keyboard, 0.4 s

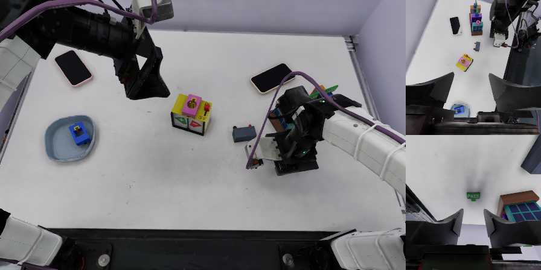R 269 634 248, 3 100 1, -18 -1 98, 56. L -70 392 328, 79 58 20, 29 -5 -96, 95. Camera 698, 3 90 44, 100 -3 0

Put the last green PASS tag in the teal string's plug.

R> d1 x1 L> x1
